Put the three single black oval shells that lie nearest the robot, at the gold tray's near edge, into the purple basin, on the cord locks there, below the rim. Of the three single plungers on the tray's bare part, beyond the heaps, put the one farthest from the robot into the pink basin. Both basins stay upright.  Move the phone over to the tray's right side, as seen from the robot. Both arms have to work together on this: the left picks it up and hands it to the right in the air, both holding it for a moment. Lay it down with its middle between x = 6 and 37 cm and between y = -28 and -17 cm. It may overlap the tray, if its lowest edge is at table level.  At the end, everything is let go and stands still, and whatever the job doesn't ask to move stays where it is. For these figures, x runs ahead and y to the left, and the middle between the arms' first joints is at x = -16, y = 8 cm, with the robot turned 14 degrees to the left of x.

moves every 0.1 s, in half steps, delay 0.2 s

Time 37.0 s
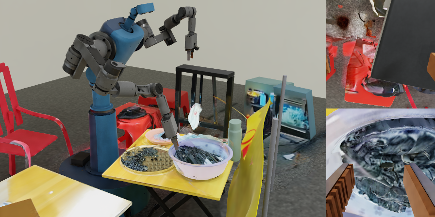C521 R516696636531594486508512599034 L543629826498600500467499406068

R491492494
hold
hold
hold
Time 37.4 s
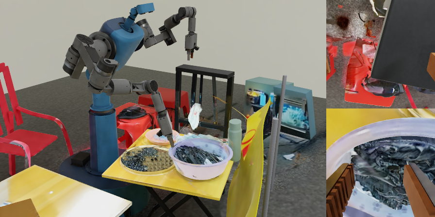C521 R512692633532594487500514599034 L543629826498600500467499406068

hold
R491510507501502503500
R469532524504506506500
R439560549507512509500
R410578571509518515500
R385588591512522518500
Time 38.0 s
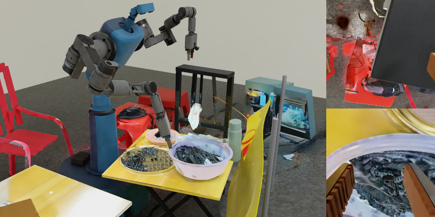C521 R507697636528595487504512599034 L543629826498600500467499406068

R372582603512526518500
R360572611513528521500
R361556612514528519500
R375540600513528516500
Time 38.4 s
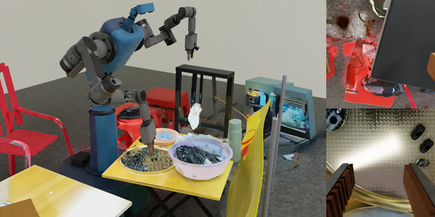C521 R483714656514599491522505597034 L543629826498600500467499406068

R391524587511524515500
R416512569508518512500
R450504542504512506500
R481502516
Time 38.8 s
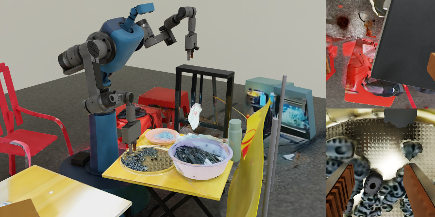C521 R458722675502600498541501591034 L543629826498600500467499406068

R497500503
hold
hold
hold
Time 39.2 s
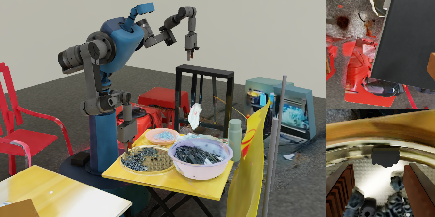C521 R453722679500600499544501590034 L543629826498600500467499406068

R501506503
R501518507500504500500
R501520507500508500500
R500508504
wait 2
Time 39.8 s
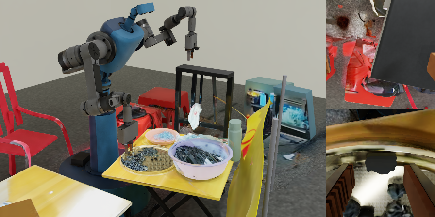C521 R454725680500600499547501588034 L543629826498600500467499406068

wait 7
R500508500
R500514500
R499512502
R499510502
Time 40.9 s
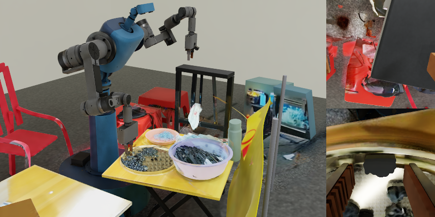C521 R454726680500600499547501588034 L543629826498600500467499406068

R500508500
R500504500500498500495
R500500500500498500495
R500500500500500500495
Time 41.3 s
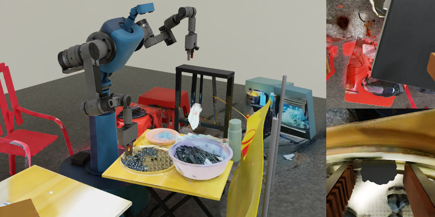C521 R454728681500600499547500588032 L543629826498600500467499406068

R500500500500500500495
R500500500500500500495
R501502498500500500495
R501502498500500500495
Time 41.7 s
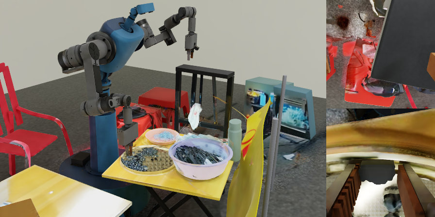C521 R454728681500600500547500588024 L543629826498600500467499406068

R500500500500500500495
R498500499500500500495
R501500498500500500495
R501496498500500500508
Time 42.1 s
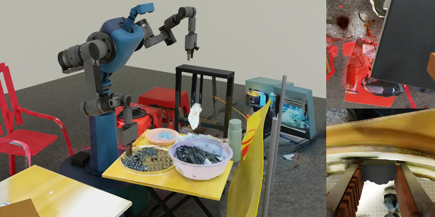C521 R454728681501600500547500588021 L543629826498600500467499406068

R501490498
R500482500
R500478500
R500476500
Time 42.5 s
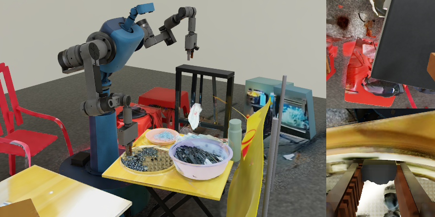C521 R453727681500600500547500589021 L543629826498600500467499406068

R501476498
R501486498
R500496500
hold
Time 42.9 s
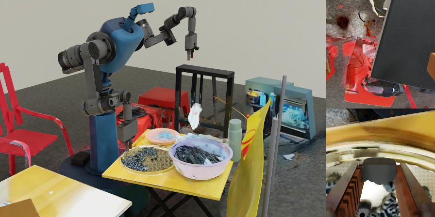C521 R453722681500600500547500589021 L543629826498600500467499406068

hold
R514500493498502499500
R555496475493504495500
R608486458487508488500
R650468445483514482500
